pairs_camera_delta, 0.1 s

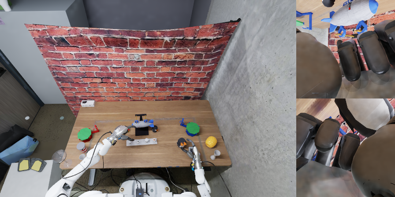R 319 409 1315, -73 -25 63, -63 59 -50, 83, tips -79 -116 229, -74 -220 228, -30 -140 134, -6 -137 140, 10 -146 127. L -128 296 1242, 57 44 69, 7 -87 49, 91, tips -73 120 218, -76 229 216, -28 153 120, -7 157 116, 12 162 110. Camera 1339, -1 -65 -76

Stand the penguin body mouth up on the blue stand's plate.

R: position x=+2 y=-3 z=+0 rotation rx=+0.2 ry=-0.1 rz=+0.3 grip=+2 thumb thumb_x=+0 thumb_y=+0 thumb_z=+0 index index_x=+0 index_y=+0 index_z=+0 middle middle_x=+0 middle_y=+0 middle_z=+0 | L: grip=+2 thumb thumb_x=+0 thumb_y=+0 thumb_z=+0 index index_x=+0 index_y=-1 index_z=+0 middle middle_x=+0 middle_y=+0 middle_z=+0
